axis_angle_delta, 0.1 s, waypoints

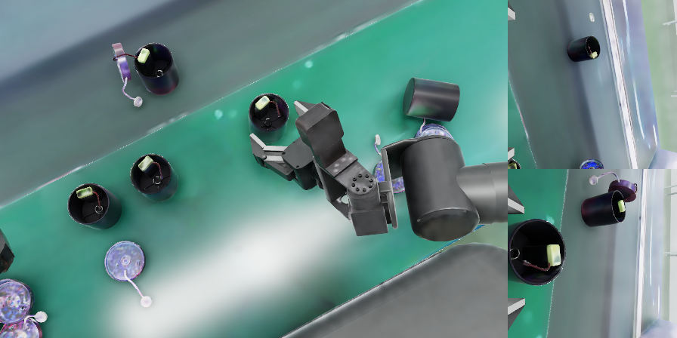R 360 -100 44, 84 20 -50, 23 -97 0, 80. L 364 344 167, 80 -17 -57, -23 -97 -3, 107. Camera 153 33 786, 21 -9 -97, -42 -91 0

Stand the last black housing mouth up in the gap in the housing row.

right position: -1.8 -0.6 2.8; rotation: 0.36 -0.46 0.81 0.7; gripper: 8.8
